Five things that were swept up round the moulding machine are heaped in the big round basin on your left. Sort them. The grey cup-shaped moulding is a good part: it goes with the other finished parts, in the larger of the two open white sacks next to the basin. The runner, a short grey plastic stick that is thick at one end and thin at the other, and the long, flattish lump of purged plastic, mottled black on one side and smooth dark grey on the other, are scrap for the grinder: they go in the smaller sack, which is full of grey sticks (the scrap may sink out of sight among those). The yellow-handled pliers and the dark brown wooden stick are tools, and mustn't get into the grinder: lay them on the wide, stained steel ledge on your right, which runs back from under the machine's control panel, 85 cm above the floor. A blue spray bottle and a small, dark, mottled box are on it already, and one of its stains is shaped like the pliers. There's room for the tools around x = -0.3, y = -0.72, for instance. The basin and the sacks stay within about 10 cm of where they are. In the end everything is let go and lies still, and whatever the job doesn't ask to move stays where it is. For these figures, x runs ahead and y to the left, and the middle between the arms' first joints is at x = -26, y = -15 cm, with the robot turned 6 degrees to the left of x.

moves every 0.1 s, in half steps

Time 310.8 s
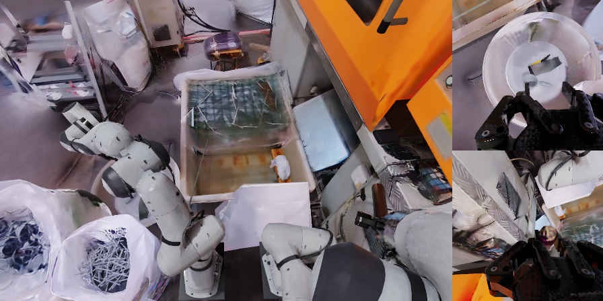C557 R587636286527589536410511541027e551680226 L361763416524597491466500406059e431666343

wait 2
R512500499502504502490e496502500
R548502494508514501490e488510497
R595506485518528498490e477524493
R635516466524538495490e466538486
R660530438525544493490e456550485
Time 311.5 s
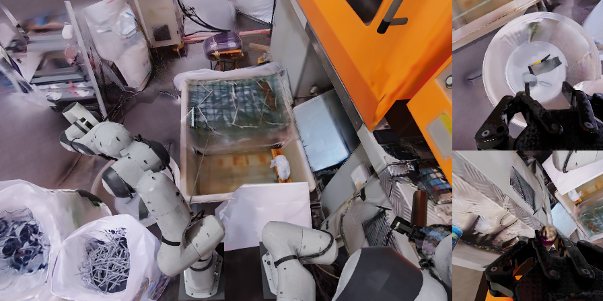C557 R609638280537584540422504563027e546685224 L361763416524597491466500406059e431666343

R671546411523548491490e448554490
R668560387521548487490e443558493
R650572373516546484490e441564497
R625580368512542482490e442564501
R598580381508534483490e446560504
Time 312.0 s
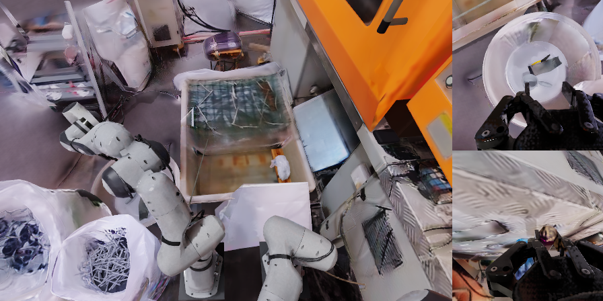C557 R648654248562572532455499589027e533699223 L361763416524597491466500406059e431666343

R573570403506528483490e455552507
R548554428505520487490e465540508
R524532463501510492490e480524504
R509510491e494508501
R502502504
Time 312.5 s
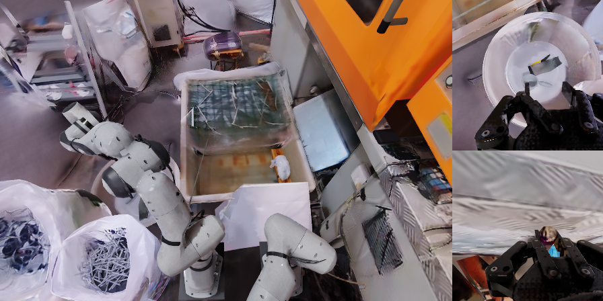C557 R656664234571566525467500594027e526706224 L361763416524597491466500406059e431666343

R501502506
R501502506
R501502506
R501500506
R501500506
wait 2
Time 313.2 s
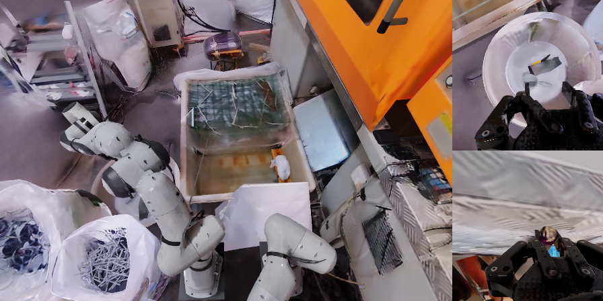C557 R656664235571566525467500594027e526706224 L361763416524597491466500406059e431666343

hold
hold
R500500500500500500530
R500500500500500500530
R500500500500500500530
R500500500500500500522
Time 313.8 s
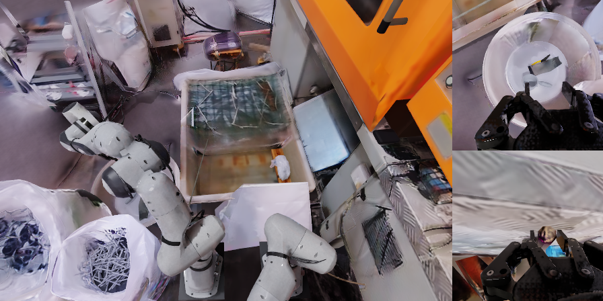C557 R656664235571566525467500594047e526707224 L361763416524597491466500406059e431666343

R500500498500500500514
R500500498500500500505
hold
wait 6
R475460491
R449422482
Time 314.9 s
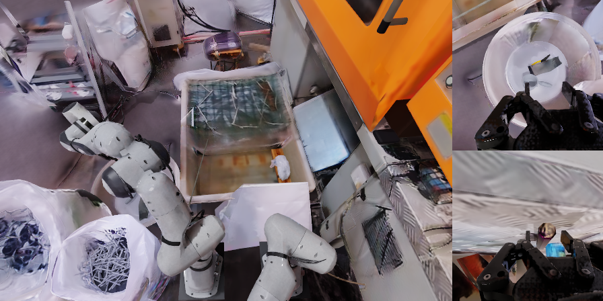C557 R654659234571565525467500594056e526705225 L361763416524597491466500406059e431666343

R429398476e476424533
R435404480e474418537
R466448488
R488486497
R508508503
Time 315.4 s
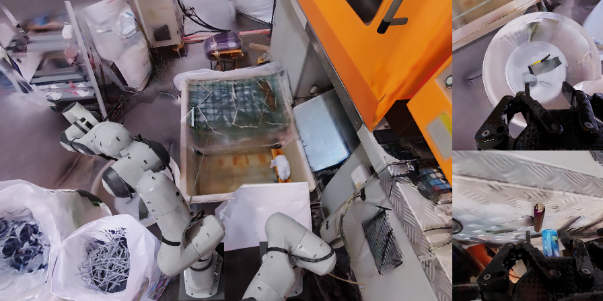C557 R643644230570566525466500594056e522693230 L361763416524597491466500406059e431666343

R506502501
hold
hold
hold
hold
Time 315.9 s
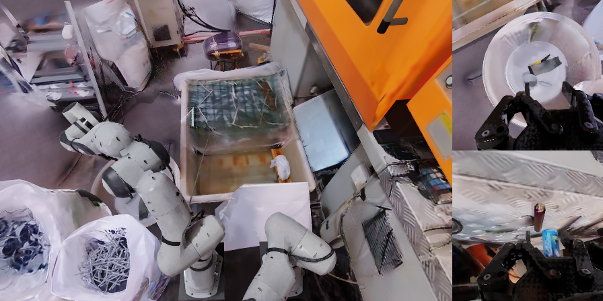C557 R643644230571566525467500594056e523693230 L361763416524597491466500406059e431666343

hold
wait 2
R495496525500494502500e506496497
R477484591499478508500e519486494
R444472672494458515500e539474489
R400468724488442522500e555464487
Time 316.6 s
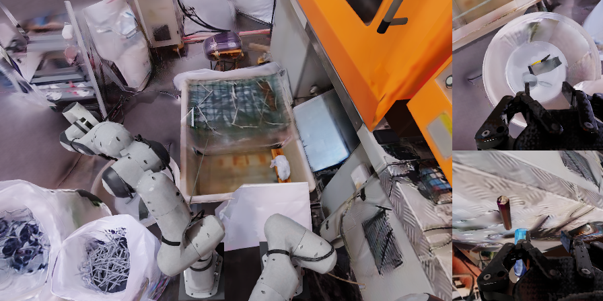C557 R635641256559572538446500584056e528690228 L361763416524597491466500406059e431666343

R352478727483432524500e563462486
R318494693477430525500e563468488
R312508642474438519500e557474491
R341516588475452513500e544480495
R398514542483470508500e528490497
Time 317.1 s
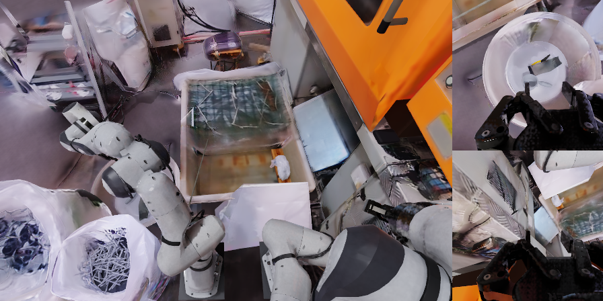C557 R593642296522588543410501544056e541683226 L361763416524597491466500406059e431666344

R461506511492488503500e512496499
hold
R502500496
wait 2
L496508500e498504502
L484532500498498504500e493510507
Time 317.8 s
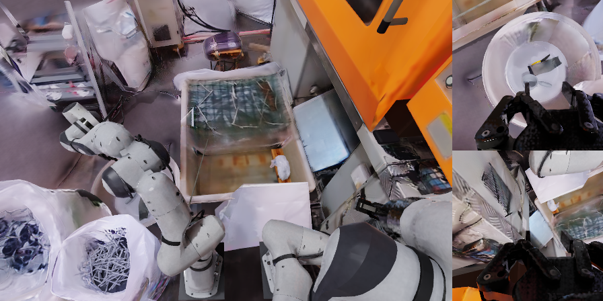C557 R591642296520589542409501541056e542682226 L361764416524597491467499406059e430667344

L470564502499498512500e489520511
L458596501498500518500e484530518
L456616501498500520500e480536521
L452628500499502522500e477546523
L453638498501504524500e474550521
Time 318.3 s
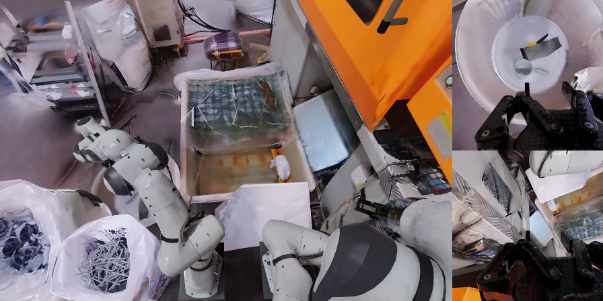C557 R591642296520589542409501541056e542682226 L350792416507599489467492406059e426677349

L461640497503506524500e476552521
L473638497505506524500e478554519
L484634498507508521500e478556517
L496624500508510519500e480554515
L506610499510510515500e483552510
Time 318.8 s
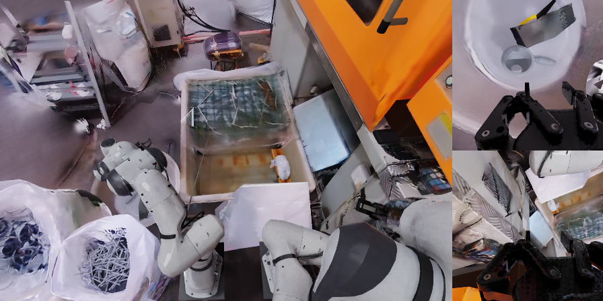C557 R591642296520589542409501541056e542682226 L345827415488599495461490408059e421691354

L512592501509510511500e485544508
L518572502509508509500e489536505
L514552502507506507500e490526503
L512528501504504503500e494514501
L504508502e496504498
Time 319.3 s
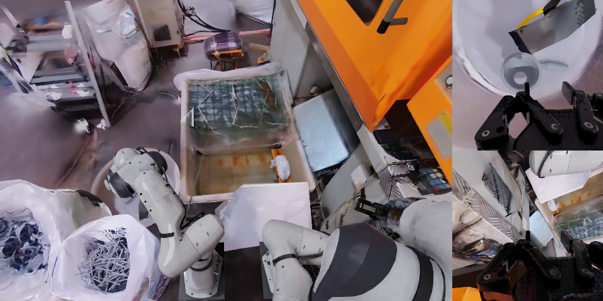C557 R591642296520589542409501541056e542682226 L348843415481598501456493410059e419699356

hold
hold
hold
hold
hold
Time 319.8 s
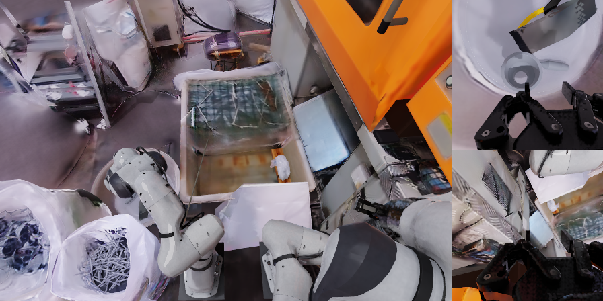C557 R591642296520589542409501541056e542682226 L348842415482598501456493410059e418699356

hold
hold
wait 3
L494530501500500500487
L490560501500500500487
L484576504502500500491
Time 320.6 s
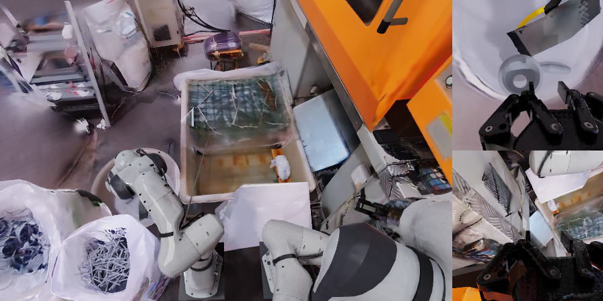C557 R591642296520589542409501541056e542682226 L348850414482598501456493410046e417704356

L487548506
L488528503
L492524503
L495536505
L495534505
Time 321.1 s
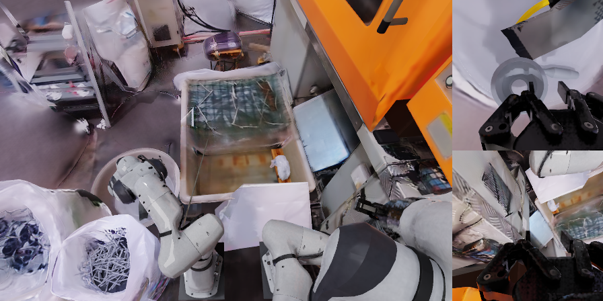C557 R591642296520589542409501541056e542682226 L346859415482598502456493410046e415715356

L493520505
L494516503
L496516502
L496518502
L496516502
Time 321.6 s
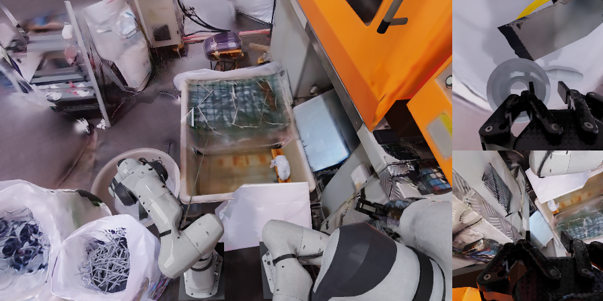C557 R591642296520589542409501541056e542682226 L345863415482598502456494410046e415719356

L496514502
L498508502
L498504502
hold
hold
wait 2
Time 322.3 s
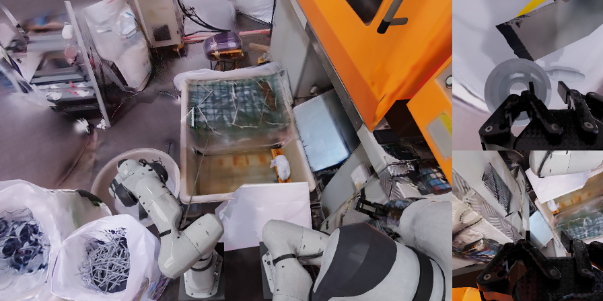C557 R591642296520589542409501541056e542682226 L344864415482598502456494410046e415721355

L500502502500500500460
L500502500500500500460
L500500500500500500460
L500500500500500500469
L500500500500500500479
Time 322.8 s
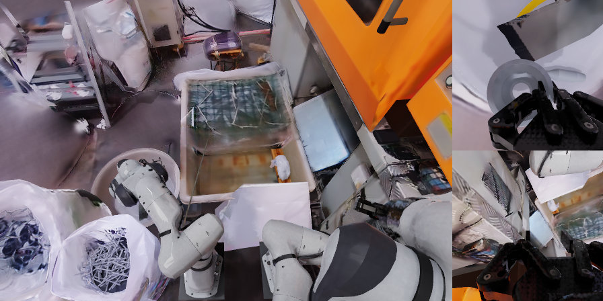C557 R591642296520589542409501541056e542682226 L344864415482598502456494410015e415721356

L500500498498500500485
L500502498498500500485
L500502498498500500485
hold
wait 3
L503454496
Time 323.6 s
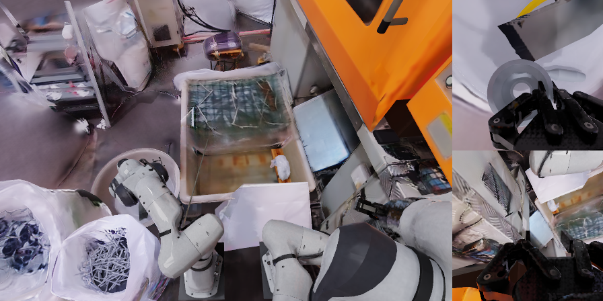C557 R591642296520589542409501541056e542682226 L344864415482598501456493410014e415719355

L505406493
L507368491
L509370491
L506388481
L501390476
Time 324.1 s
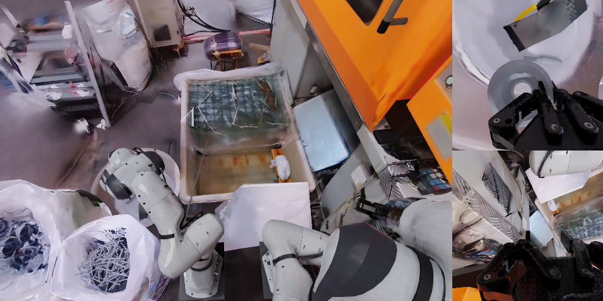C557 R591642296520589542409501541056e542682226 L344838413482598501457493410014e417696353

L493386463
L491388455500502502490
L485398445
L483402442
L479404440502502502490
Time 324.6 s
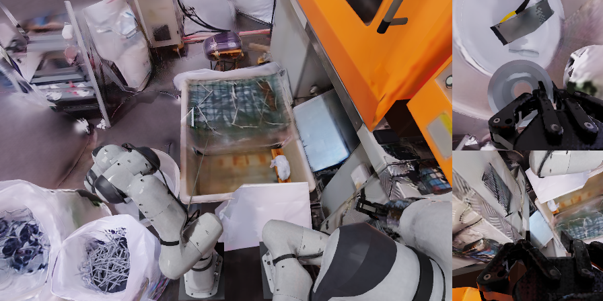C557 R591642296520589542409501541056e542682226 L339808398480598501457492410014e422672341

L479402442
L483404442
L483404442
L481402442500502502490
L481404442
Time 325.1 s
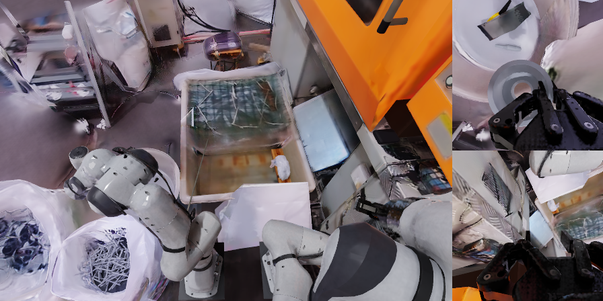C557 R591642296520589542409501541056e542682226 L332784382479598502457492410014e428657327

L481404442
L481404440
L481404440502502502490
L481406442
L479408440
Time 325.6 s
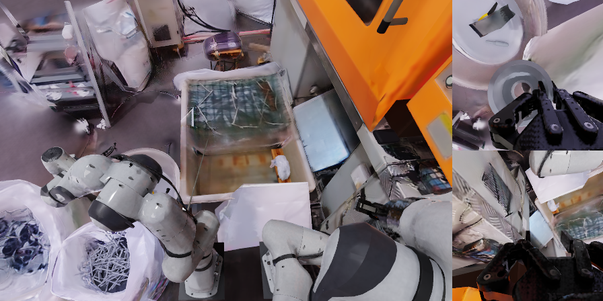C557 R591642296520589542409501541056e542682226 L326760365478597502457492410014e436648315

L475406441500502502490
L470408439
L468412435
L460418432500502502490
L454420435
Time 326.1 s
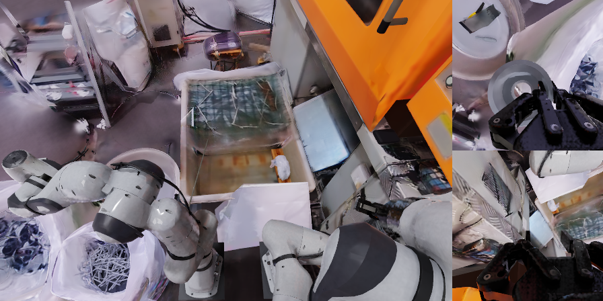C557 R591642296520589542409501541056e542682226 L318739349476597502457491410014e441644308

L452428433
L447430432
L441434429500502502490
L437438431
L447450444
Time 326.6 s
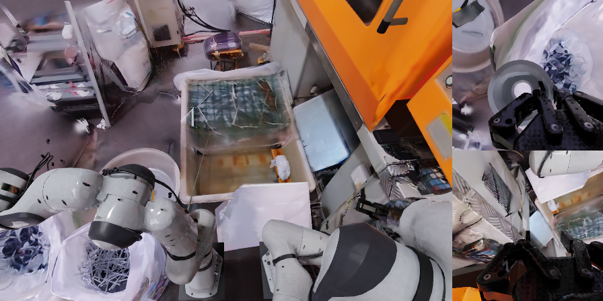C557 R591642296520589542409501541056e542682226 L302721328475597502457491410014e436646305

L456458455
L461462462500502502490
L473470473
L472470469
L468468466
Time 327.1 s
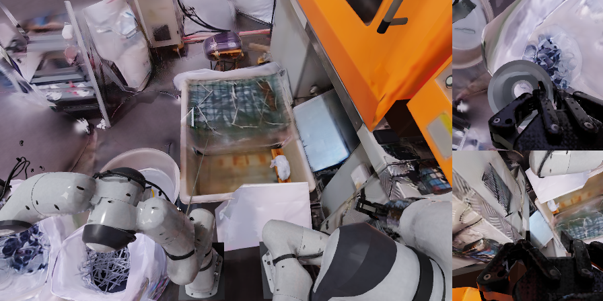C557 R591642296520589542409501541056e542682226 L293714318474596502457490410014e430649304

L458460455
L472470471
L478476483
L480478482500500502490
L479476476
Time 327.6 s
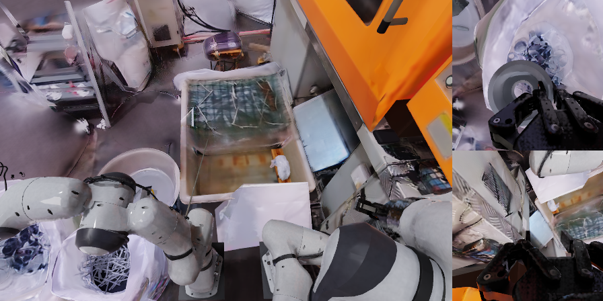C557 R591642296520589542409501541056e542682226 L286708309473596502457490410014e423653303

L486480482
L489484491
L489486491
L491486491
L493486491
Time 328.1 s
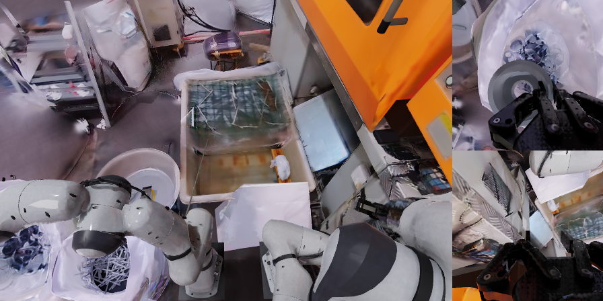C557 R591642296520589542409501541056e542682226 L283705306473596502457490410014e420655302

L493486493
L491488493
L494490497
L498492498
L500494502
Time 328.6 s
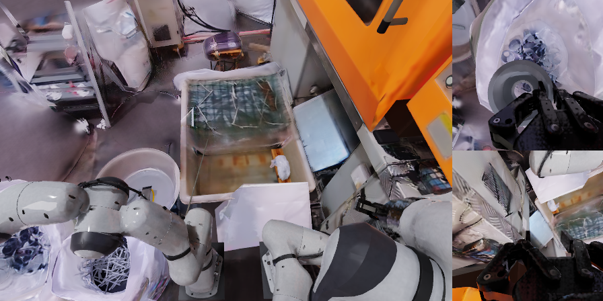C557 R591642296520589542409501541056e542682226 L281704304474596502457490410014e418657302

L502494502
L502494502
L502494502
hold
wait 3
L488518501e494504501
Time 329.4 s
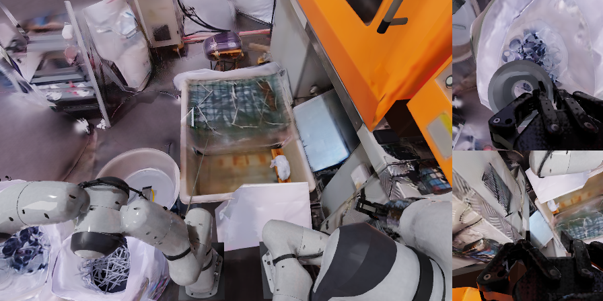C557 R591642296520589542409501541056e542682226 L281703305473596502457490410014e417658302

L462570503500502502490e470526504
L426642505e438560507
L404708504e413594511
L405742499e406620509
L424752491e416630506
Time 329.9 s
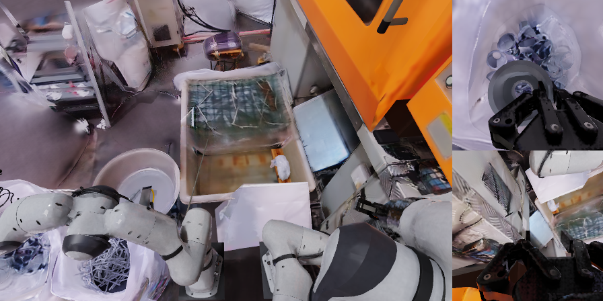C557 R591642296520589542409501541056e542682226 L264751305473596503456490411014e402676304

L448748484e432632502
L470726482e447622498
L486676482e466600498
L495600489e484560498
L498528496e496520500
